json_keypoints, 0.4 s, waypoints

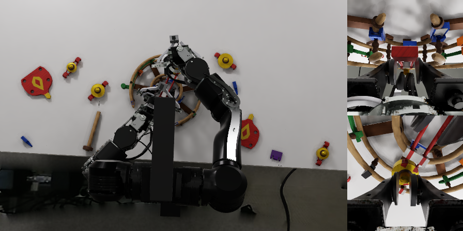R 405 0 89, 17 1 -99, -13 99 -1, 16. L 335 26 68, 75 -32 -58, 38 93 -2, 33. Camera 10 -17 1560, 15 1 -99, 7 -100 0
{"right": {"points": [385.3, -0.8, 207.8, 407.6, -17.5, 89.7, 403.0, 18.3, 89.3]}, "left": {"points": [244.9, 64.4, 137.7, 345.0, 51.1, 67.5, 324.9, 1.6, 68.6]}}

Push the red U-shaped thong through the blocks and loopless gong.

{"right": {"points": [385.4, -1.0, 207.9, 407.5, -16.3, 89.8, 403.3, 16.9, 89.4]}, "left": {"points": [231.2, 69.7, 136.1, 331.8, 57.5, 66.5, 312.3, 8.2, 67.2]}}
